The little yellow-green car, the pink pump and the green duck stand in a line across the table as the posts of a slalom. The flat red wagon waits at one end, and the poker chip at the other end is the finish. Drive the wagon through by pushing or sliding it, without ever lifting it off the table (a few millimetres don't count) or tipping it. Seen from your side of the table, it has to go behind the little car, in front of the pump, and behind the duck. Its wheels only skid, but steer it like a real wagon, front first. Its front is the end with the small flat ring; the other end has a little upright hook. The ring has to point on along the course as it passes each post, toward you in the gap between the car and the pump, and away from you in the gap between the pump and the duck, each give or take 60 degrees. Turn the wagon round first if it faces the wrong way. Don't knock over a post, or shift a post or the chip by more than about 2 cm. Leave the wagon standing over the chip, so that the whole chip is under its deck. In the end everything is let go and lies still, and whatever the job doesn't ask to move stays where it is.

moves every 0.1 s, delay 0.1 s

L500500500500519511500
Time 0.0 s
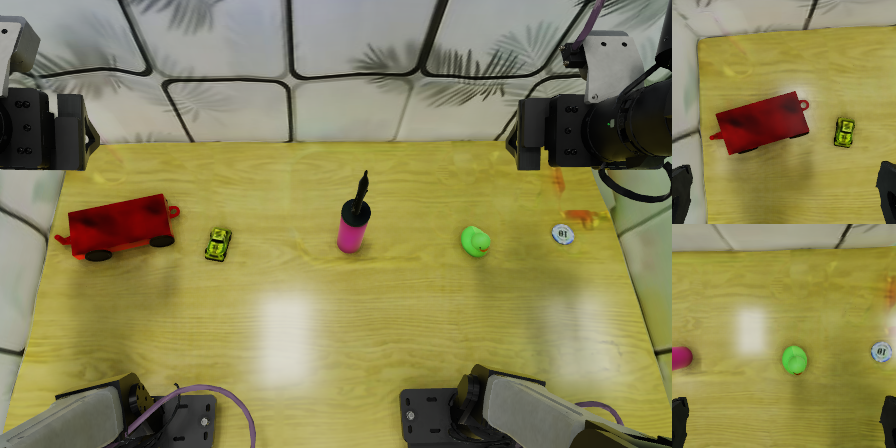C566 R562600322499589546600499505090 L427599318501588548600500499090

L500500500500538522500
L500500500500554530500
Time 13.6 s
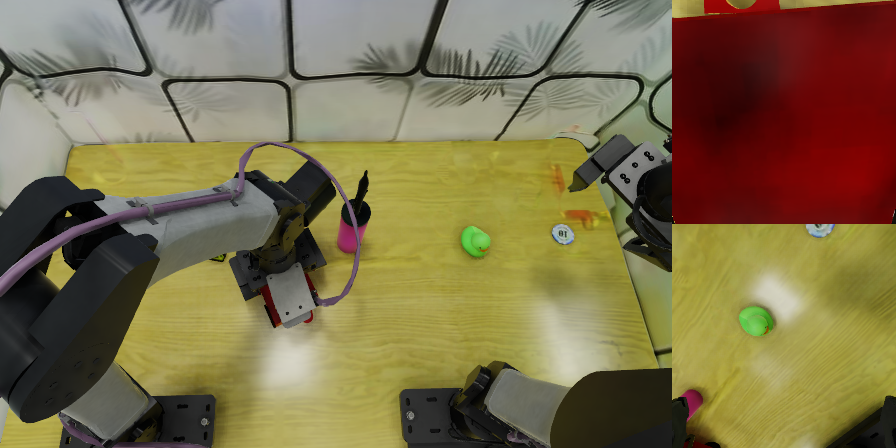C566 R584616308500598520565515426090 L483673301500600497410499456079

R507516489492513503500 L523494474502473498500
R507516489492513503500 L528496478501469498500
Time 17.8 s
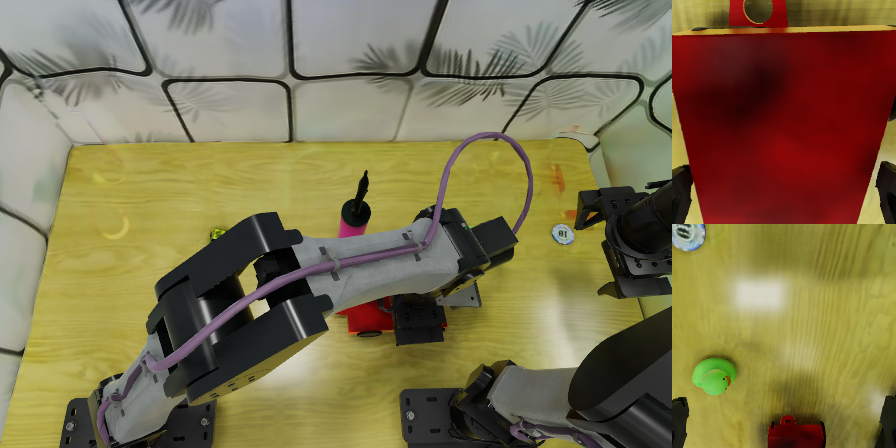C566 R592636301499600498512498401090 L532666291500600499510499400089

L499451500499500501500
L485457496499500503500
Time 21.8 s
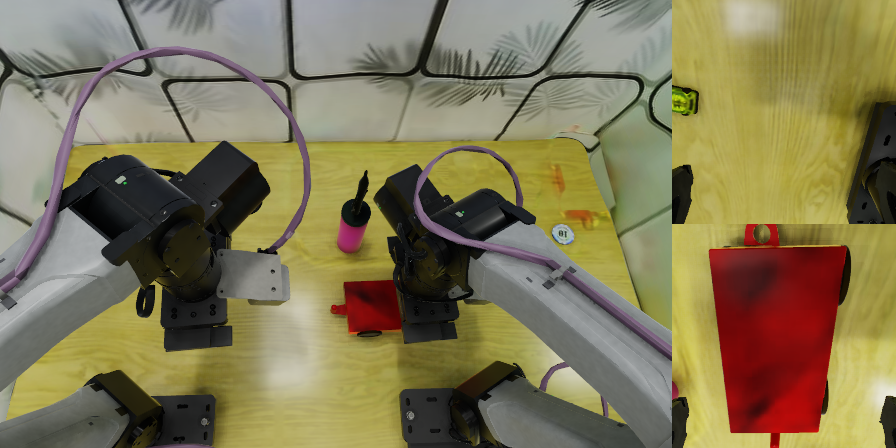C566 R532652290500600499511499401090 L466635285499600499509499400089

hold
hold
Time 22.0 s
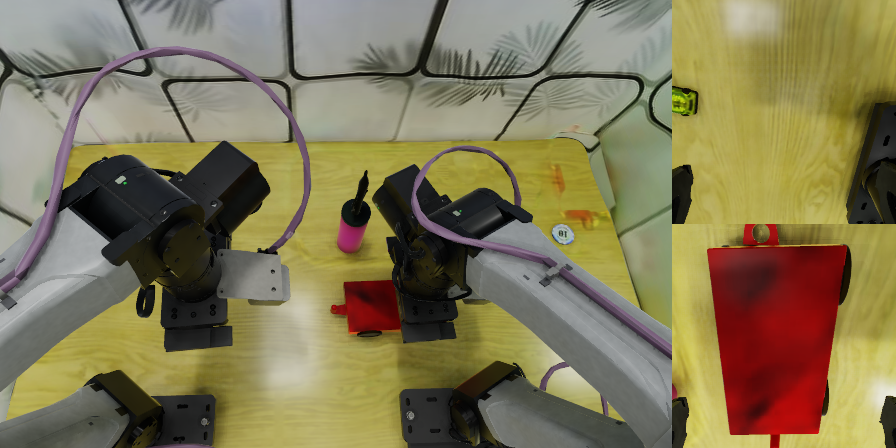C566 R531653290500600499511499401090 L466635285500600499509499400089

hold
R498506502500502500500
R496512505500503500500
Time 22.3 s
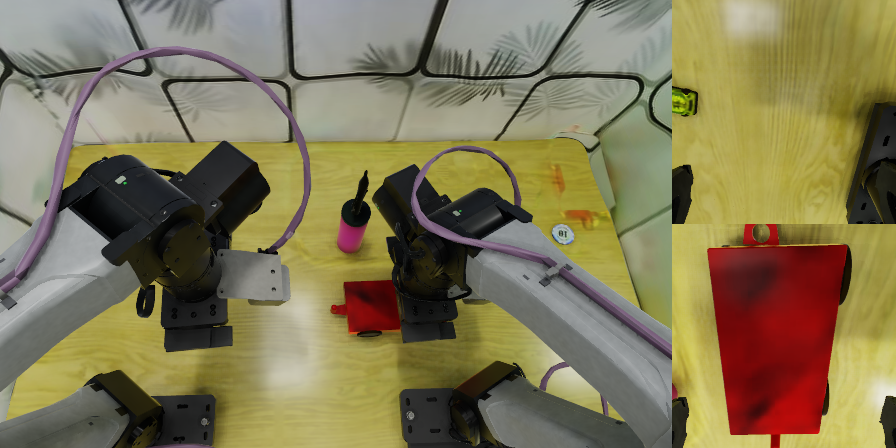C566 R531653290500600499511499401090 L466635285500600499509499400089

R494515507500504500500
R494510507501503501500
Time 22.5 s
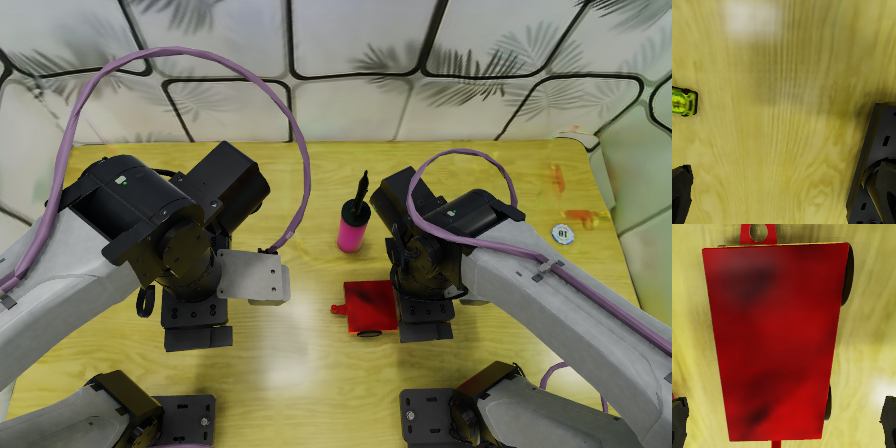C566 R531655291501600497510497401090 L466635285500600499509499400089

R495508506
R497507504
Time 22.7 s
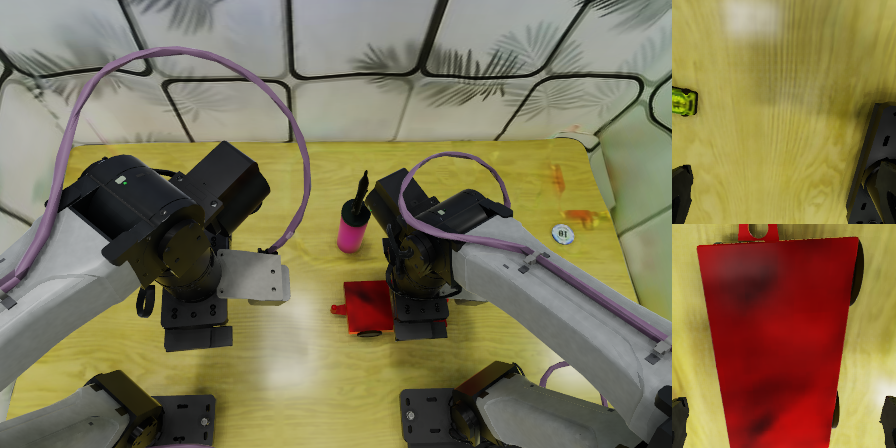C566 R530657291501600497508497400090 L466635285500600499509499400089

R499509502
R499508502
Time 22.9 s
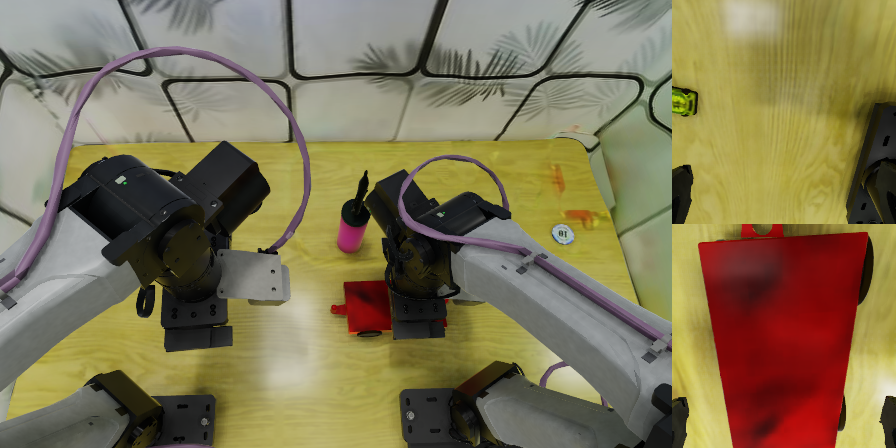C566 R530658292500600498508498400090 L466635285500600499509499400089

R499508502
R498508502
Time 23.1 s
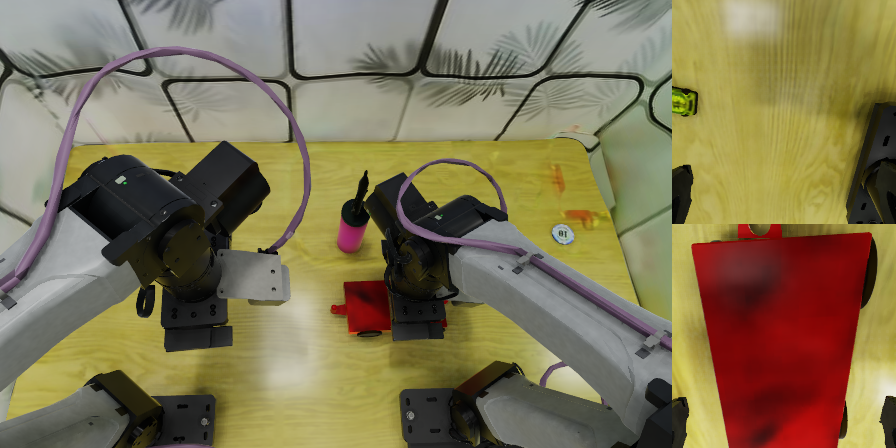C566 R530660292500600498508498400090 L466635285500600499509499400089

R499507502
R499504502
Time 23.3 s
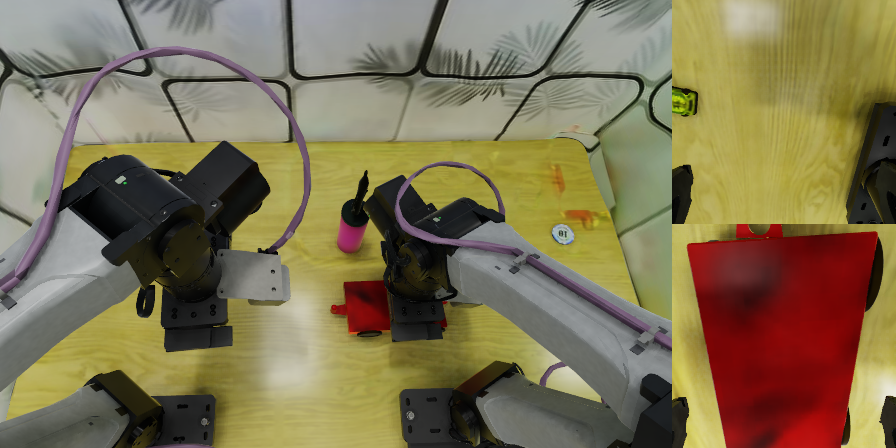C566 R530661292500600498508498400090 L466635285500600499509499400089

R499501502
hold
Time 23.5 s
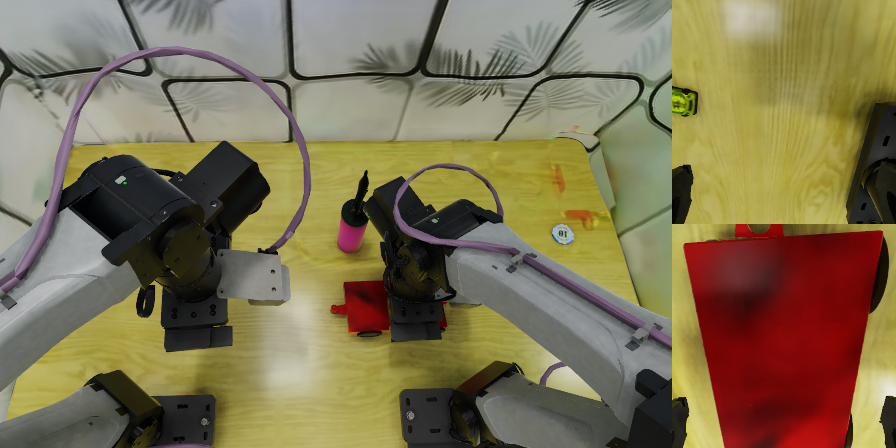C566 R530662292500600498508498400090 L466635285500600499509499400089

hold
hold
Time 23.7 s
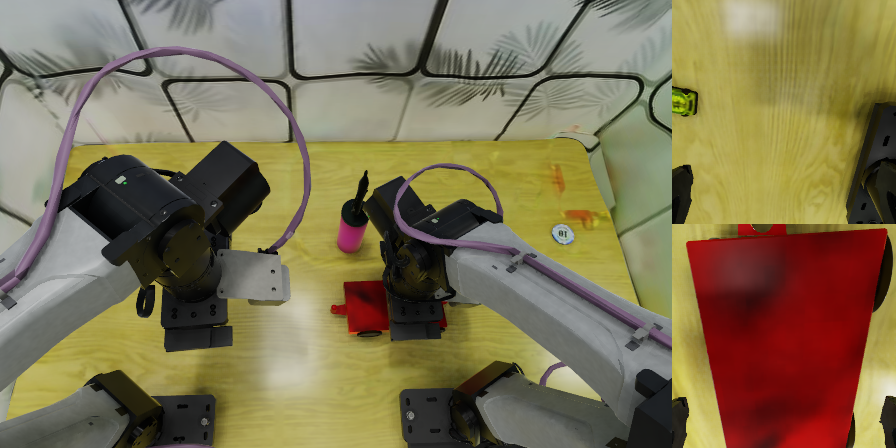C566 R530662292500600499508499400090 L466635285500600499509499400089

hold
R500504500
R499508500
R499513500
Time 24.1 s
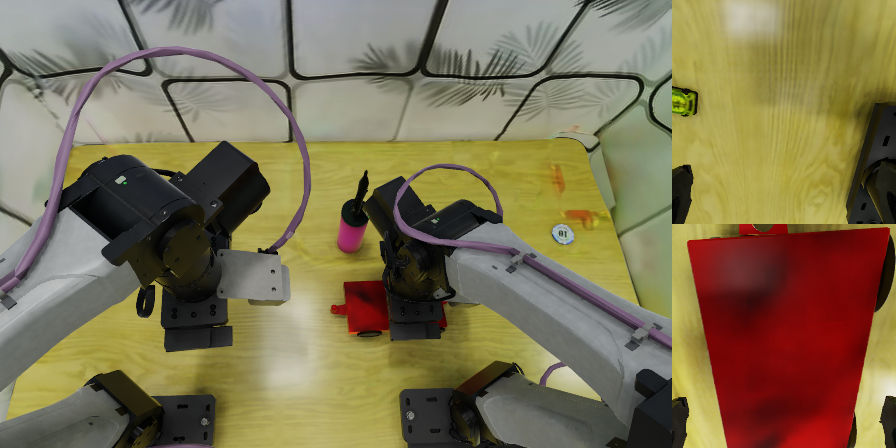C566 R530662292500600499508499400090 L466635285500600499509499400089

R499515501
R499515502
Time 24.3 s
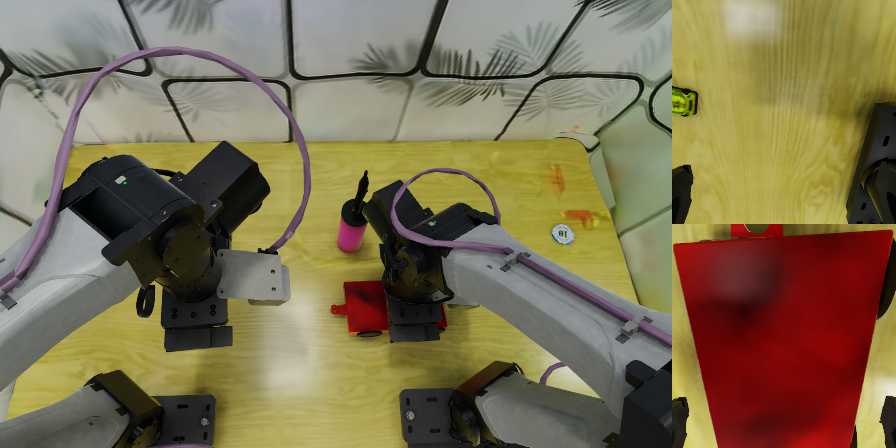C566 R530664292500600498508498400090 L466635285500600499509499400089

R498514503
R498509503
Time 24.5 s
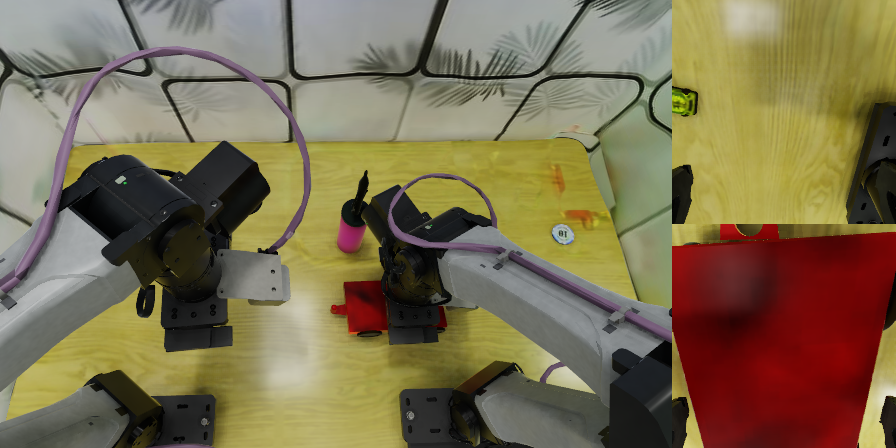C566 R530667291501600498508497400090 L466635285500600499509499400089

R498508503
R498507503
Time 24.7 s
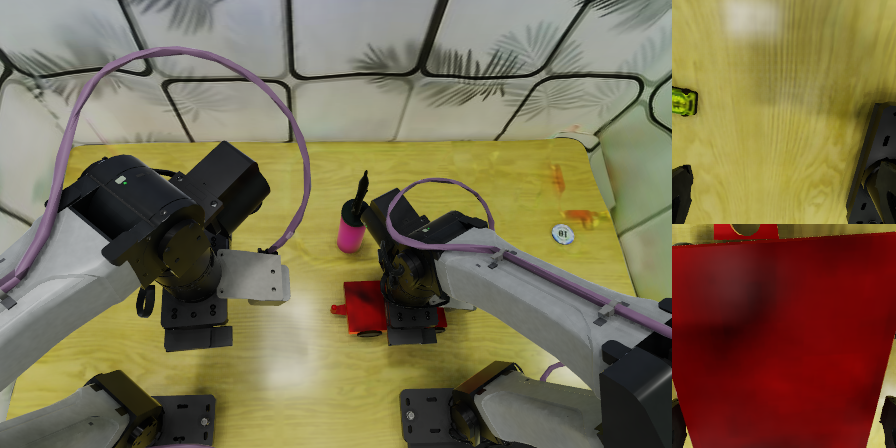C566 R530668292500600498508498400090 L466635285500600499509499400089

R498509502
R498507502
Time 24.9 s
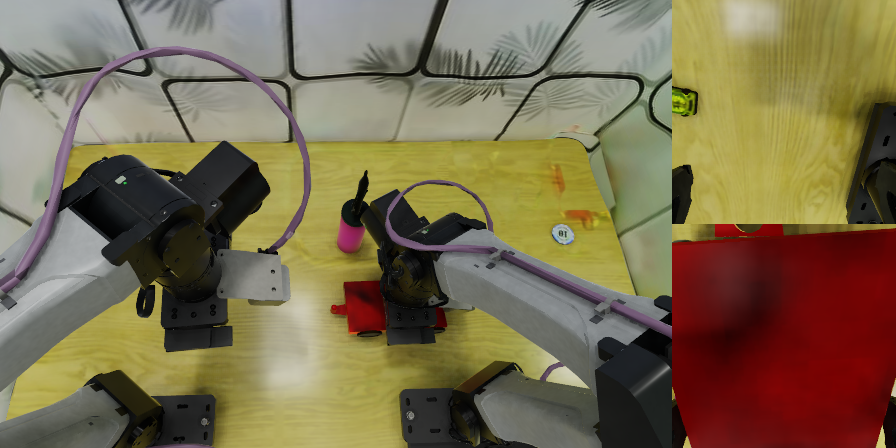C566 R530670292500600498508498400090 L466635285500600499509499400089

R499507502
R499508502
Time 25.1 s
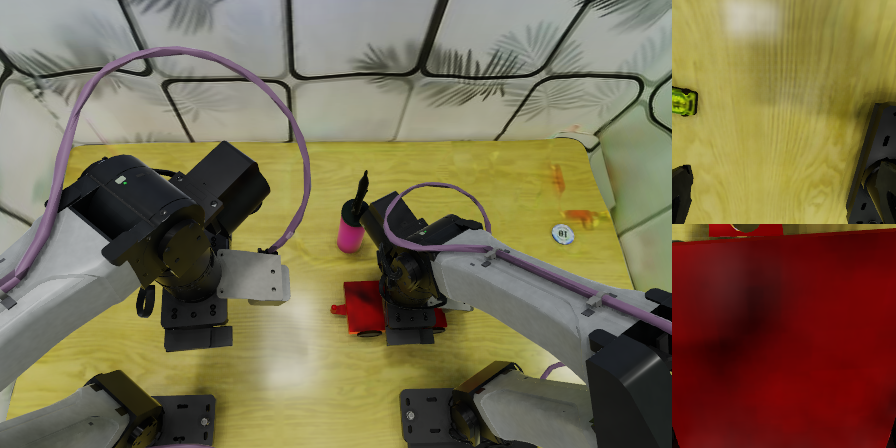C566 R530671292500600498508498400090 L466635285500600499509499400089

R499506501500500500495
R499504500500500500495
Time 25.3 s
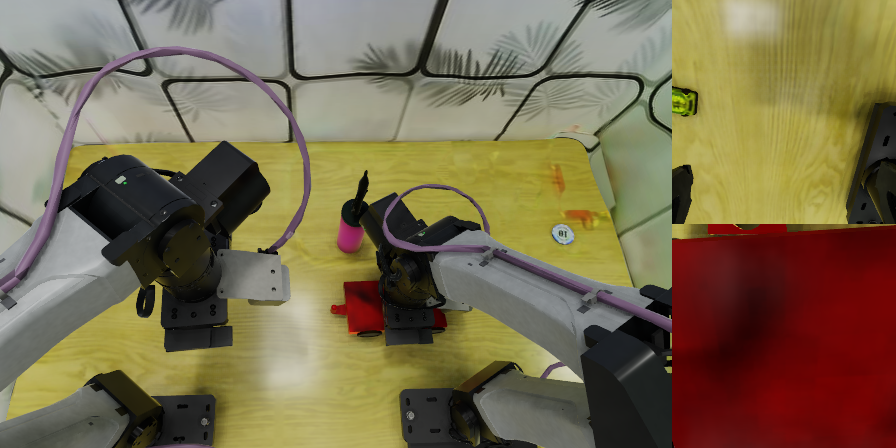C566 R530672292500600498508498400089 L466635285500600499509499400089

R499501501500500500492
R499500501500500500492
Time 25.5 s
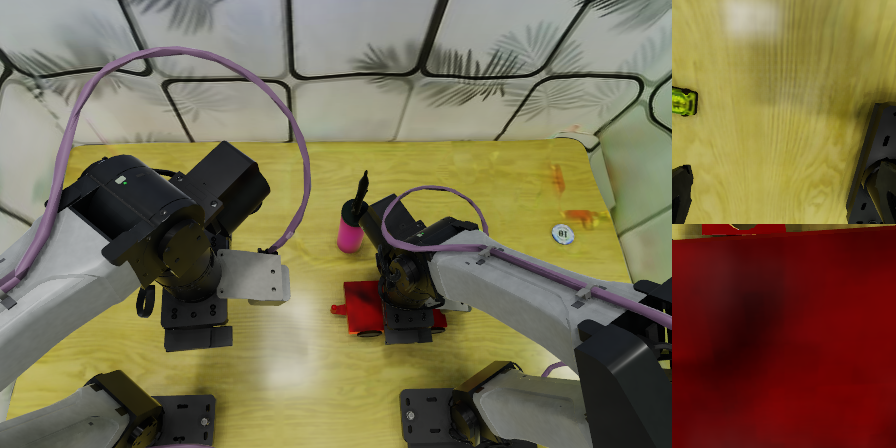C566 R530673292500600498508498400084 L466635285500600499509499400089

R500500500500500500492
R500500500500500500492
